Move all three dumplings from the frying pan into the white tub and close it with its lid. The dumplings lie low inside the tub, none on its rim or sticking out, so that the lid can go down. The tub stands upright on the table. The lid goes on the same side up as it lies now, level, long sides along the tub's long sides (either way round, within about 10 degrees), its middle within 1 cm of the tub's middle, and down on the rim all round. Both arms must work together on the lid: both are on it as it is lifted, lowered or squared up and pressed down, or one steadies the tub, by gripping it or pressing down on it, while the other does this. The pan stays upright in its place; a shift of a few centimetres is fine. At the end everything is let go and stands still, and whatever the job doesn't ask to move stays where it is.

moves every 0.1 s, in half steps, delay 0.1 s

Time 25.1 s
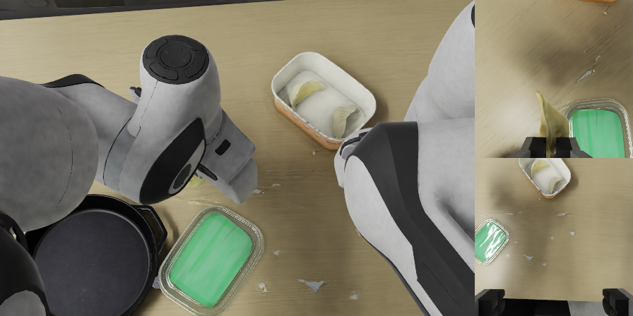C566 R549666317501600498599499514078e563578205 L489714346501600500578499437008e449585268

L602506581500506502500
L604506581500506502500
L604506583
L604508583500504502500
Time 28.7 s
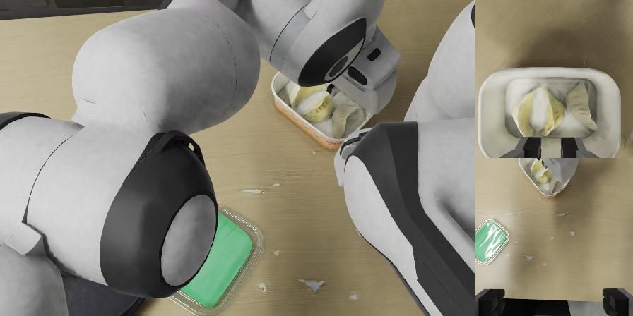C566 R549666317501600498599499514078e563578205 L534717379499600501573501432015e469615293

hold
hold
hold
R490510495500500500467 L489502487496496500530
R481518492500502500467 L476506477496490500530
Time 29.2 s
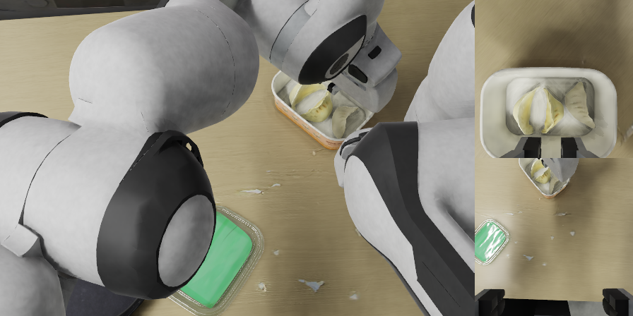C566 R549666317501600498599499514063e563578205 L534717379500600500574500432027e468612292

R458540482500504500483 L449510451494478499518
R444554476502506500500 L431514433494468499500
R425574468502508500506 L410520412494462501500
R417582465502508500500 L405522406494458503500
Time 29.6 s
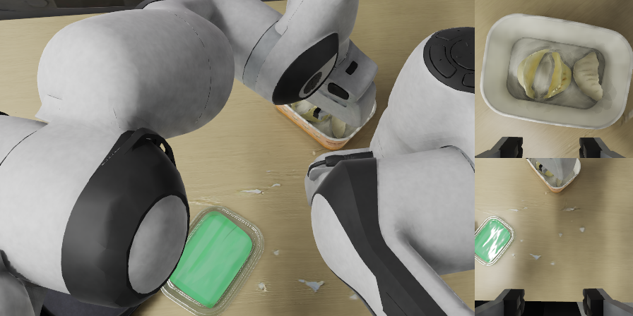C566 R536678311501600499600499509045e562576208 L517720364499600494589498454043e462603286

R411588463500508500500 L402522399492456503500
R411586465502508500500 L401520403492456503500
R413586465502508500500 L410518414494460503500
R411586463502510502500 L423518424493466505500
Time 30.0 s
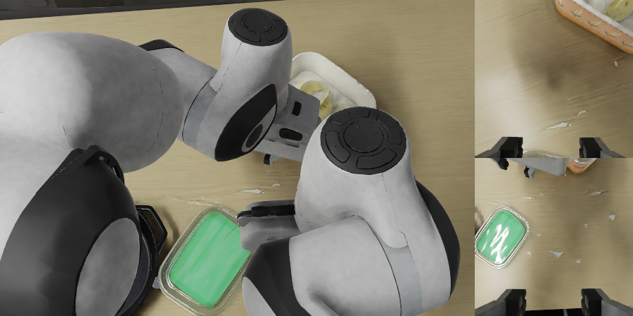C566 R520694304501600499600499504044e558574219 L499724346499599487598499480043e457594279

R411586463500510502500 L451510447496476504500
R411586463500508500500 L469506467498484502500
R411584465500508500500 L489500489500494500500
R411584465502508500500 L496502496
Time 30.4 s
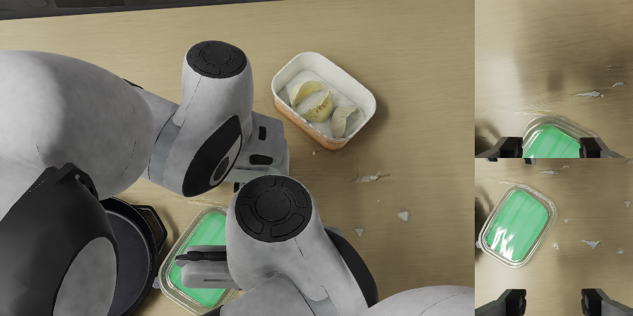C566 R502711295500600499600500498044e549573239 L492726338499599485600500493043e455590275

R424574472502508500500
R436566475502508500500
R457544488
R471528491
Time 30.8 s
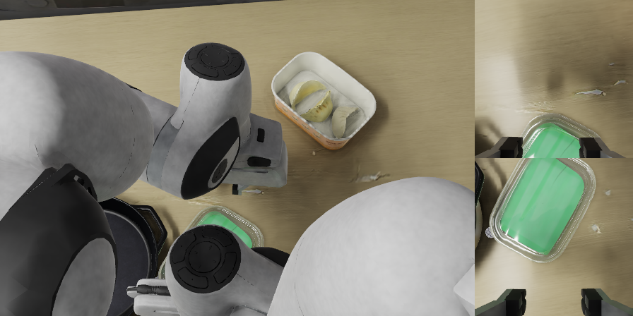C566 R489725290500600500600500493044e541577260 L492726338499599485600500492043e455590275

R486508497
R496502500
hold
hold
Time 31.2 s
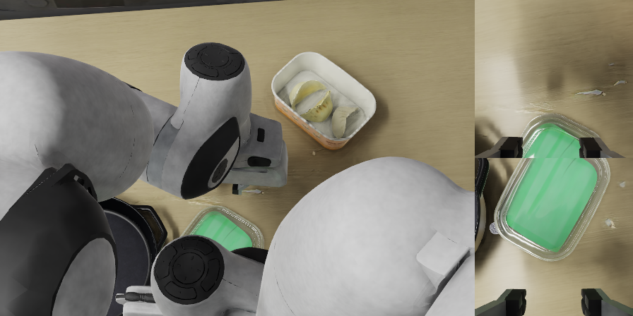C566 R488726289500600500600500493044e538580264 L492726338499599485600500492043e455590276

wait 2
R498514500 L500512502
R498526502 L498524502
R495546506 L496544504
R493556509 L493556505
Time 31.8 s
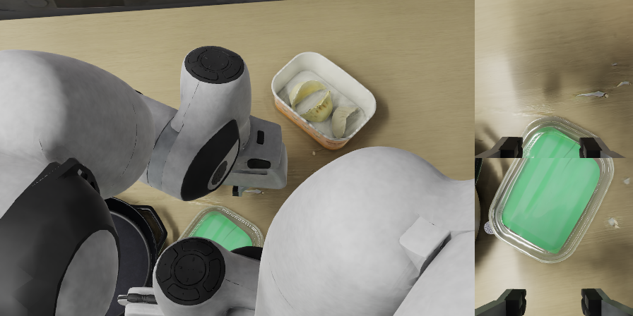C566 R488731290500600500600500493044e534582268 L491730338499599485600500492043e455592278

R493550507 L495550506
R493538505 L498536502
R497524506 L498522500
R500522504 L498520498
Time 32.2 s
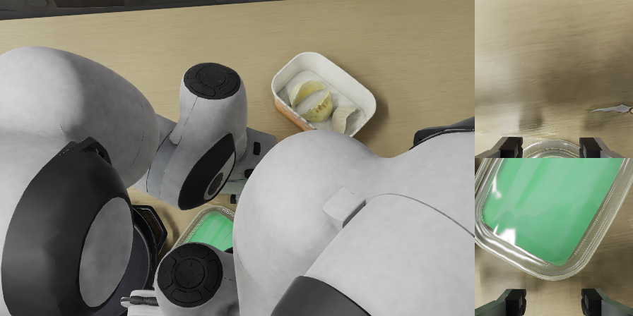C566 R487739291500600500600500493044e527588273 L491738339499599485600500492043e456597283

R499514506 L498516496
R499504512 L499508492
R501498514 L499498490
R501498510 L497498488
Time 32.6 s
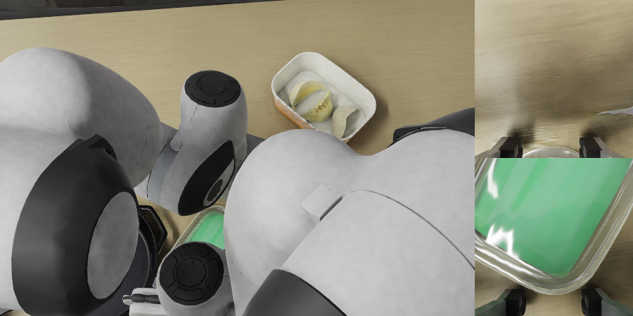C566 R487741292500600500600500493044e525590275 L491741338499599485600500492043e456598284

R499500506 L495498489
R501500508 L495500491
R501500508 L495500493
R501500508 L497500492
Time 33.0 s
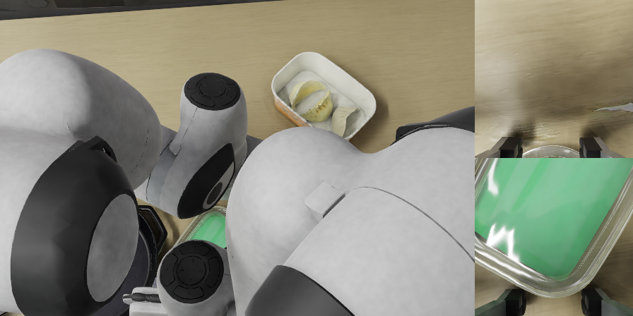C566 R487741292500600500600500493044e525590275 L491741337499599485600500492044e456598284

R501500508 L497500492
R503500510 L499500494
R503500510 L499500494
R503500510 L499500494
R503500510 L499500494
R503500510 L497500494
R503498510 L497500494
R503498510 L499502494
R503500510 L499502494
R503500510 L499502494
R503500510 L498502496
R507494511 L503496494
R511490509 L507490493
R523478512500500500500 L515478495498496500500
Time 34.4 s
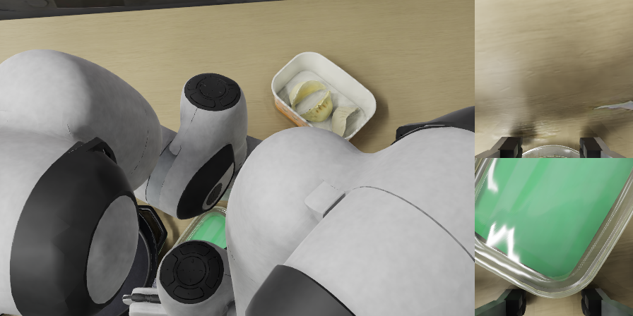C566 R487741292500600500600500493044e527589275 L491740337499599486600500492044e457597283

R531468515500496500500 L518470500498492500500
R543460531502486500500 L514466516498484500500
R550458541502478500500 L509466527498476502500
R559454554502470500500 L506460537498470500500
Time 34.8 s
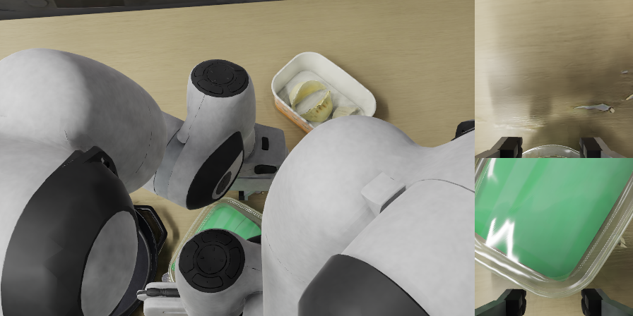C566 R495734296499600500600501504044e536585273 L494733341501599486600500504044e457595280

R566450561500466498500 L510456539498468500500
R568452565500466500500 L510458539498466500500
R564458565500466500500 L512466537496466500500
R564468567502466500500 L512478535496466500500
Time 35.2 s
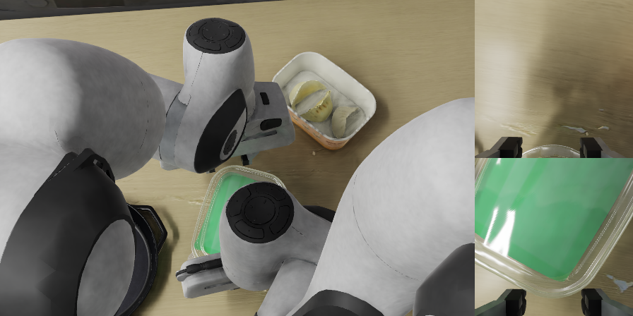C566 R508726307500600499596501529044e549580270 L496724350504599487596500529044e457594279

R563474569502466500500 L515484534496464500500
R561484571502466500500 L517494534498464500500
R559492572500466500500 L519500534498466500500
R557498574500464500500 L519504532498466500500
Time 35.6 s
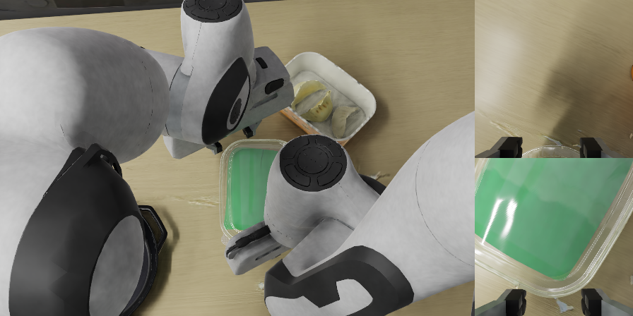C566 R522723320501600500585500553044e556579269 L498722358508599488584500554044e459596281

R557502576500464502500 L521506532498464500500
R556502578502466502500 L523504531498464500500
R554502578502466500500 L525504531500466500500
R550502580500464500500 L527506529500466498500
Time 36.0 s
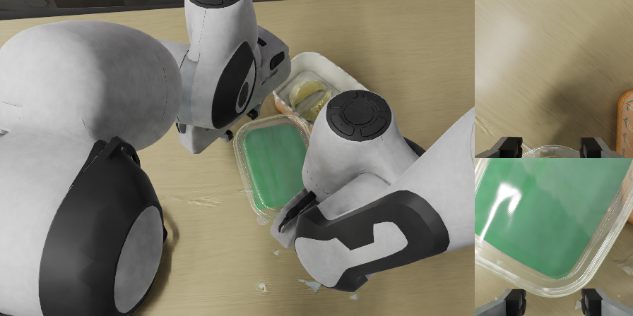C566 R534724334500600500568500574044e564582275 L501722365510599490567500574044e461599284

R548502579500464500500 L527506529500464498500
R546502579500466502500 L527506527498464498500
R544502579500466502500 L529504527498466500500
R537502570500470500500 L530504523500470500500
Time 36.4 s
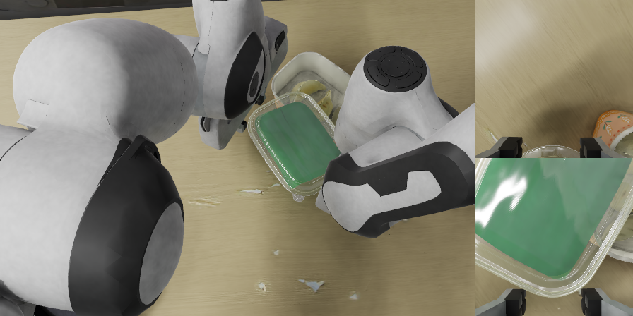C566 R545724349500600499546501589044e571586281 L505723370513599493545501589044e464602286

R531500566500472500500 L528504523500474500500
R521500550500478500500 L524502517500478498500
R516500544500482502500 L523502514500482498500
R507500529500488502500 L517500510500488498500
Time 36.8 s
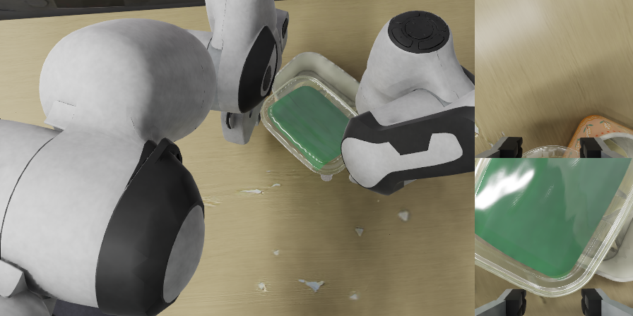C566 R552725360500600499530501595044e577590285 L509724374514599495530501595044e467605287

R504500521500492502500 L515502508500492500500
R497498512 L512500505
R493498505 L508500505
R492498503 L506498503
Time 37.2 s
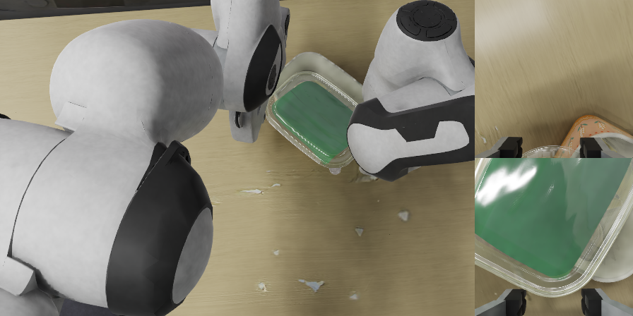C566 R553725363500600499527501596044e578592286 L510724375513599496527501596044e468605287

R492496503 L506500501
R494498501 L508500501
R494498501 L508500501
R494498501 L508500501
R494498501 L506500499
R494498503 L506500499
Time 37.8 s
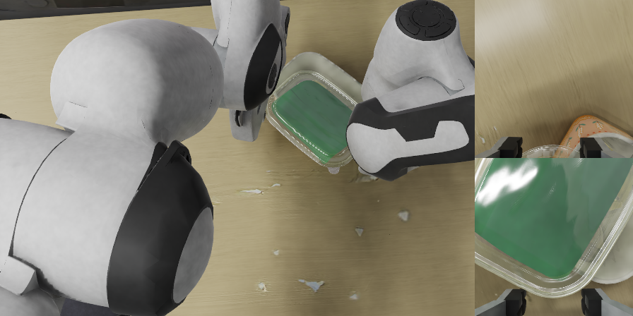C566 R553725363500600499527501596044e579592287 L510724375514599496526500596044e468606288

R494498503 L506500499
R494498503 L506500499
R494498501 L506500499
R494498501 L506500499
R494498501 L506500497
R496498502 L506500497
R494498501 L504500496
R497498510 L508500505
R498498516 L509500511
R501498532 L511500527
R502502540 L512502535
R503502547 L514502542
R505504547 L516504540
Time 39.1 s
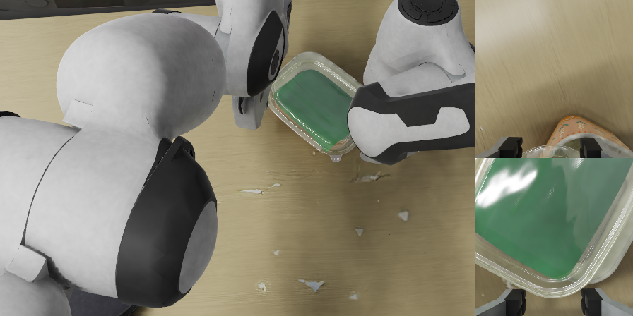C566 R555725370500600499527501596044e580594289 L511724382514599496526500596044e469610290

R502502534 L513502529
R500502524 L510502521
R495506512 L507504507
R495510506 L506508501
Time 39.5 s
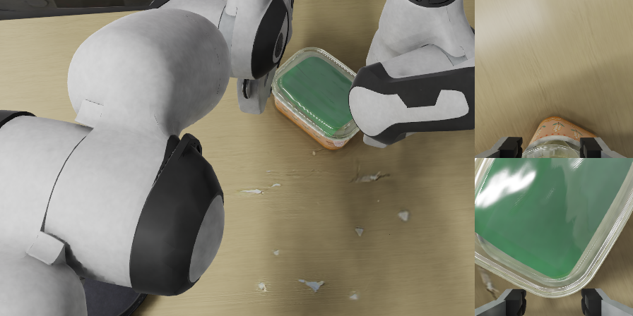C566 R556726375500600499527501596044e581597292 L513725387514599496526501596044e470615293

R496516504 L504514496
R496516504 L506516499
R495514506 L506516501
R495512506 L506514501
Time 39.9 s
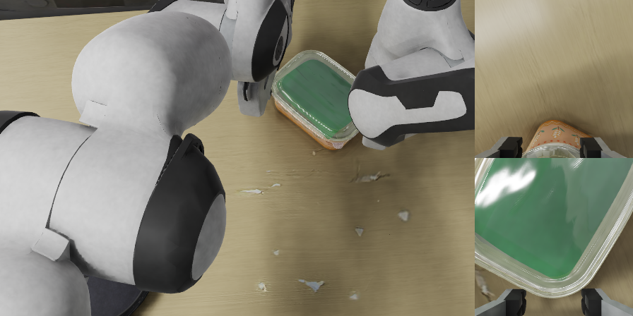C566 R556728375499600499527501596044e581599293 L513728387514599496526501596044e470616294

R496508504 L504508498
R494504503 L504502498
R494502501 L504500496
R494502501 L504500496
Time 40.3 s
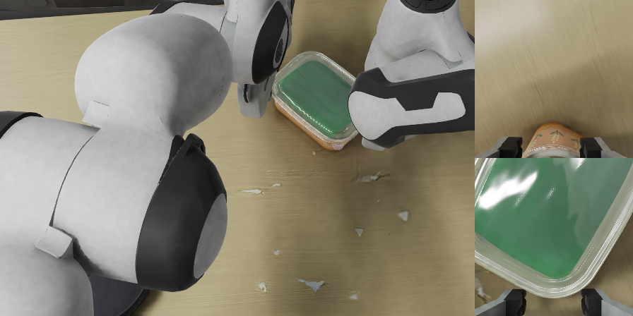C566 R556729375500600499527501596044e581599293 L513729387514599496526501596044e470617294

R494502501 L504500496
R494502501 L504500496
R494502501 L504500496
R494502501 L504500496
R494502501 L504500496
R494502501 L504500496
R494502501 L504500496
R494502501 L504500496
R494502501 L504500496
R504502500 L496500500
R512502497 L486498503
R525486493502500500534 L473484505502500502534
R535472488500498498534 L461468510502498504534
R538440486500498498521 L459440512505498513521
R530424485 L465424508504500517500
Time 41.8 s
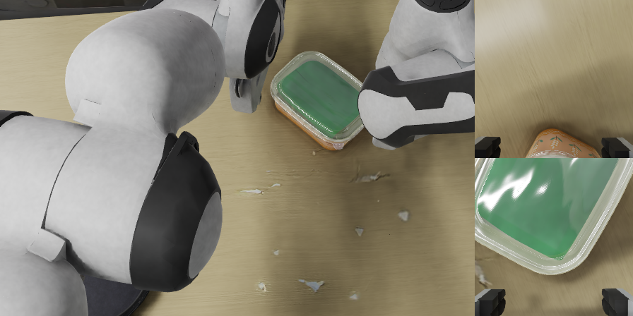C566 R561724374500600500526500597080e581595289 L507723389511599497526500597080e470613292

R526426487 L475426506504500517500
R524440486 L476438504503500514500
R517464490 L475464506503500510500
R513476491 L481476504503500506500
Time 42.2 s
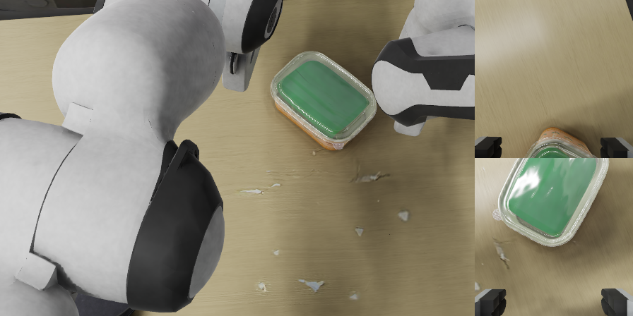C566 R565711373500600500526500597076e580589281 L504710390501600499526501596076e470607288

R509490493 L490490503
R507496495 L490496501
R505500494 L492498501
R505500494 L492498503
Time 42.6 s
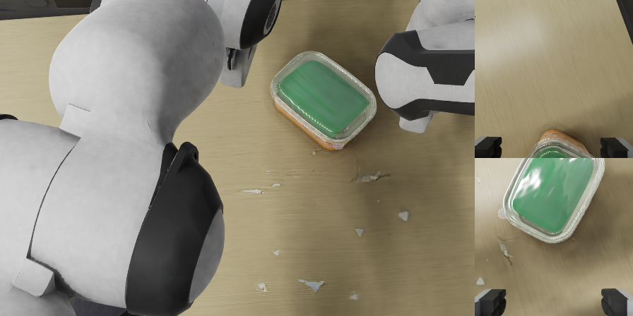C566 R565709372500600500526500597076e580587280 L503709390501600500527500596076e470606287

R504500496 L492496503
R504500496 L492498503
L494498501
hold
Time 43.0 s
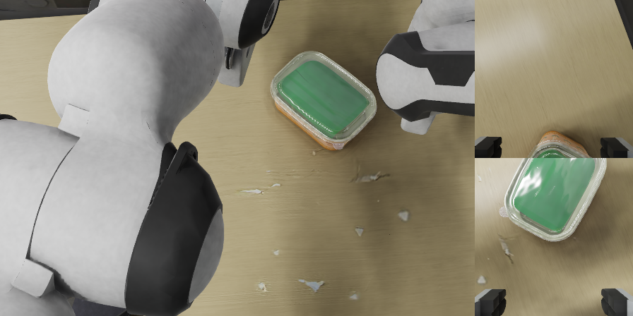C566 R566709372500600500526500597076e580587280 L503709390500600500526500596076e470606287

hold
hold
hold
hold
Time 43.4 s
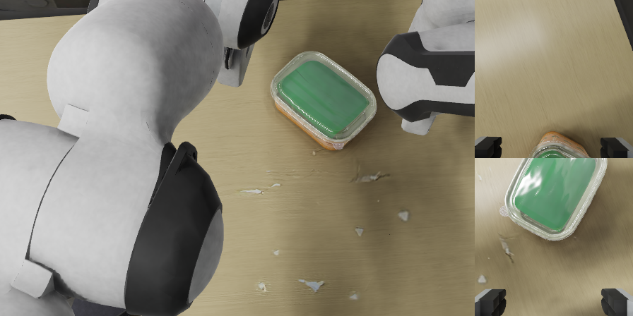C566 R566709372500600500526500597076e580587279 L502709390500600500526500596076e470606287

hold
hold
hold
hold
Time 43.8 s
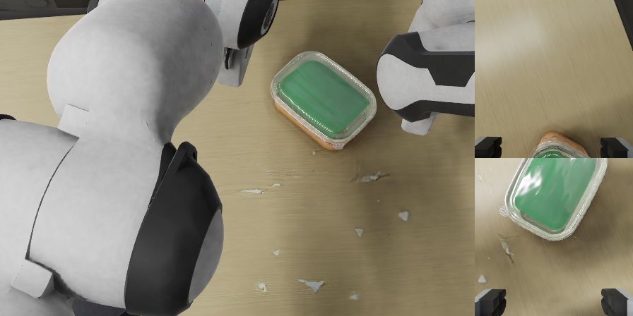C566 R566709372500600500526500597076e580587279 L502709390500600500526500596076e470606287

hold
hold
hold
hold
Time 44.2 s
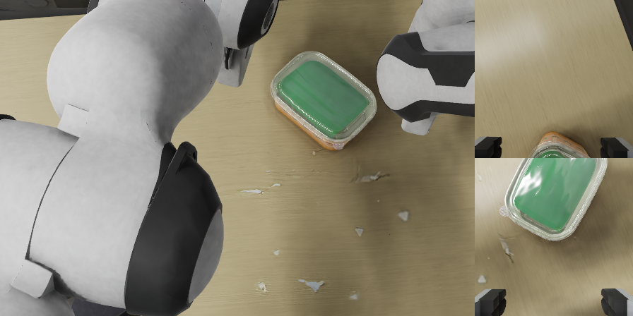C566 R566709372500600500526500597076e580587279 L502709390500600500526500596076e470606287

done
